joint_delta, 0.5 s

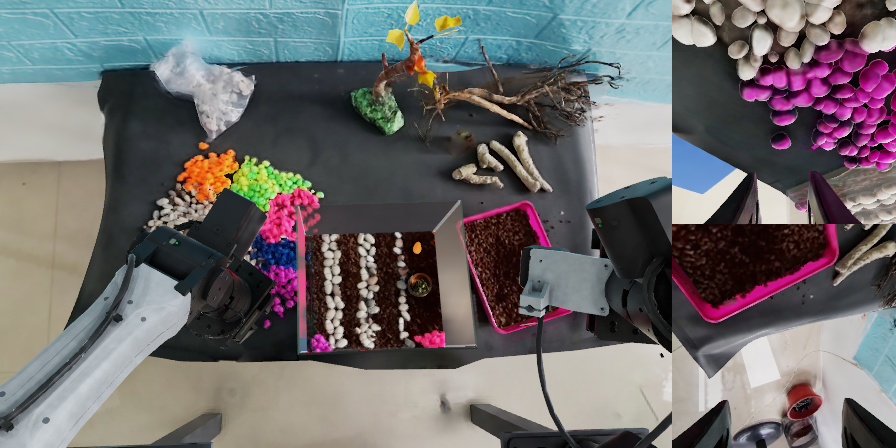R joints 24 74 76 -81 21 -64, 240 -268 221, 31 -25 -92, 94 -4 33, 55. L joints -29 96 59 -56 16 -80, 212 140 50, -18 -21 -96, 79 -62 -1, 26. Camera 174 37 729, 24 -2 -97, -3 -100 1

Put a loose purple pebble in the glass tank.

R491486498510502486501 L499505494511503494499
